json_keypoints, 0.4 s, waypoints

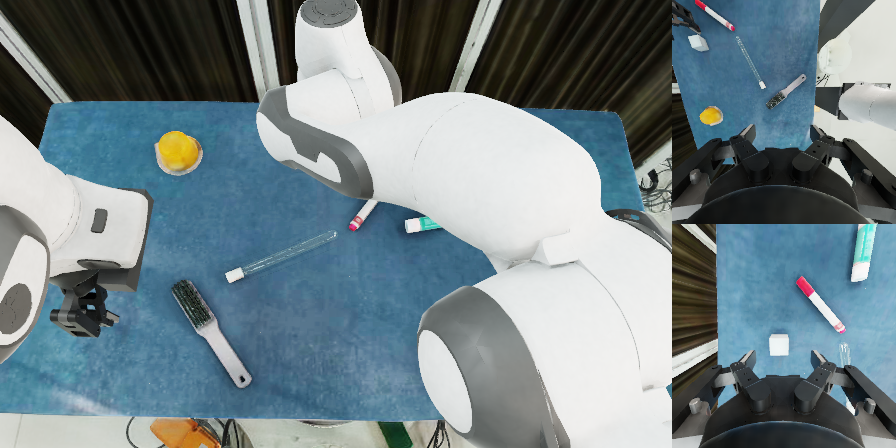R 641 27 81, -2 1 -100, -98 -20 1, 85. L 329 254 303, -2 1 -100, -100 -1 2, 85. Camera 195 -3 876, 36 1 -93, 5 -100 1
{"right": {"points": [642.5, 26.0, 201.3, 692.1, 37.5, 80.7, 589.3, 16.4, 82.1]}, "left": {"points": [331.4, 253.5, 423.4, 276.7, 253.5, 304.5, 381.6, 254.8, 302.5]}}

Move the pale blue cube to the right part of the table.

{"right": {"points": [649.8, 30.5, 147.9, 701.2, 40.3, 27.8, 598.3, 19.5, 28.0]}}
